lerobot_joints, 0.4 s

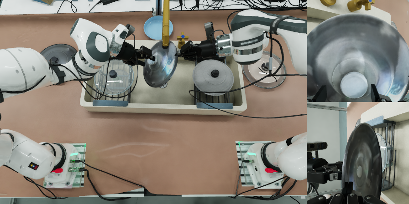R joints 30 -1 2 -133 98 129 -39, 429 -62 325, 4 94 -34, -2 -34 -94, 4. L joints -26 -1 -13 -129 -66 143 13, 420 61 281, 4 -72 -69, -5 -70 72, 71. Camera -38 30 1035, 32 1 -95, 0 -100 -2
{"right_j1.pos": 30.1, "right_j2.pos": -1.4, "right_j3.pos": 2.1, "right_j4.pos": -132.8, "right_j5.pos": 97.6, "right_j6.pos": 128.5, "right_j7.pos": -38.6, "right_grip.pos": 4, "left_j1.pos": -26.5, "left_j2.pos": -0.9, "left_j3.pos": -13.2, "left_j4.pos": -129.4, "left_j5.pos": -65.9, "left_j6.pos": 143.2, "left_j7.pos": 12.7, "left_grip.pos": 80}

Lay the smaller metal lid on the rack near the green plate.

{"right_j1.pos": 30.1, "right_j2.pos": -1.4, "right_j3.pos": 2.1, "right_j4.pos": -132.8, "right_j5.pos": 97.6, "right_j6.pos": 128.5, "right_j7.pos": -38.6, "right_grip.pos": 0, "left_j1.pos": -26.9, "left_j2.pos": 2.6, "left_j3.pos": -13.7, "left_j4.pos": -126.4, "left_j5.pos": -67.4, "left_j6.pos": 144.0, "left_j7.pos": 12.6, "left_grip.pos": 79}
